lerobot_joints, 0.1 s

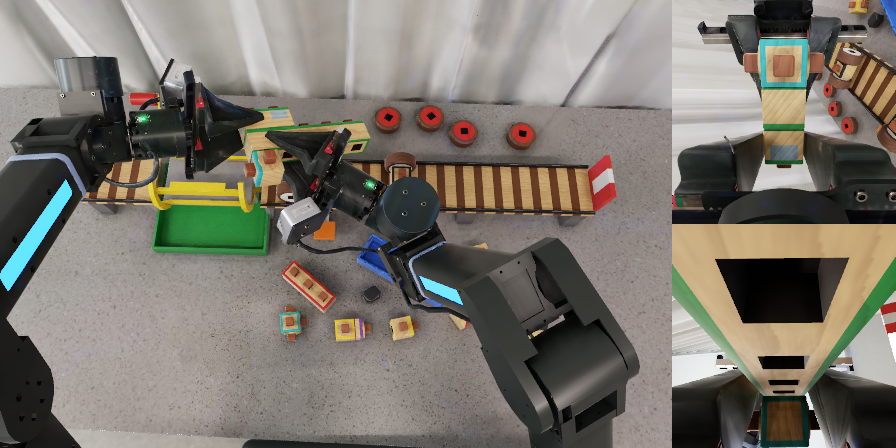R joints 27 129 63 78 -33 -66, 448 83 295, 48 86 15, -19 27 -94, 31. L joints 2 119 88 -23 67 -43, 474 109 298, 27 -91 -31, -18 27 -95, 31. Camera 150 3 845, 33 1 -94, -1 -100 -1
{"right_j1.pos": 26.7, "right_j2.pos": 129.0, "right_j3.pos": 62.7, "right_j4.pos": 77.7, "right_j5.pos": -33.3, "right_j6.pos": -66.4, "right_grip.pos": 37, "left_j1.pos": 2.2, "left_j2.pos": 118.6, "left_j3.pos": 87.7, "left_j4.pos": -22.6, "left_j5.pos": 66.8, "left_j6.pos": -43.2, "left_grip.pos": 37}

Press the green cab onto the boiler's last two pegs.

{"right_j1.pos": 25.8, "right_j2.pos": 129.3, "right_j3.pos": 63.1, "right_j4.pos": 75.8, "right_j5.pos": -26.6, "right_j6.pos": -65.9, "right_grip.pos": 1, "left_j1.pos": 0.8, "left_j2.pos": 117.9, "left_j3.pos": 86.7, "left_j4.pos": -26.8, "left_j5.pos": 73.0, "left_j6.pos": -43.3, "left_grip.pos": 0}
